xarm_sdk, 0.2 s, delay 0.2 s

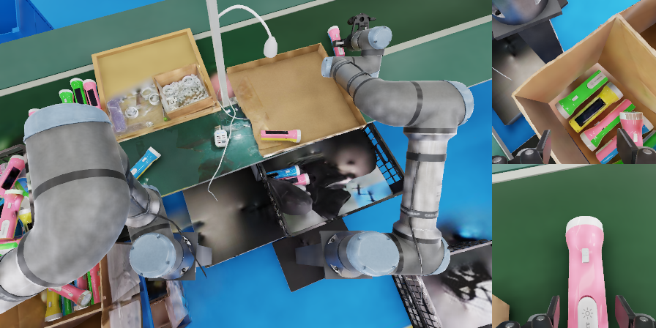R 939 -414 44, 67 12 -73, 12 -99 -5, 55. L -42 634 169, -3 -34 -94, -93 34 -10, 64. Camera -7 39 954, 35 1 -94, -1 -100 -1
right.set_servo_cartesian([939.2, -414.2, 43.5, -175.8, -42.6, 3.8])
right.set_gripper_position(538)
left.set_servo_cartesian([-42.0, 633.8, 169.1, -174.0, -19.0, -112.2])
left.set_gripper_position(622)

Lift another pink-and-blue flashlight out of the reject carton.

right.set_servo_cartesian([939.2, -414.2, 50.5, -175.8, -42.7, 3.8])
right.set_gripper_position(537)
left.set_servo_cartesian([-42.1, 633.9, 169.1, -174.0, -19.0, -112.2])
left.set_gripper_position(620)
